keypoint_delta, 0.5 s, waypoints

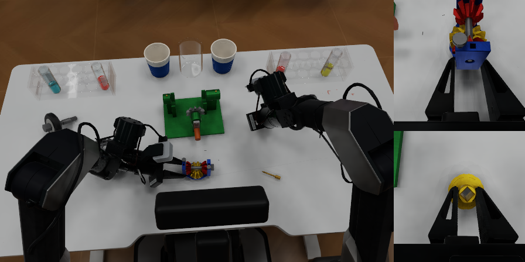R 167 775 454, -14 87 46, 95 -1 32, 20. L -50 791 307, 86 51 1, 1 0 -100, 28. Camera 819, -1 88 47, 100 1 0

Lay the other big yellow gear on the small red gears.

R428444451463497455410497463 L500500500500500528500500472
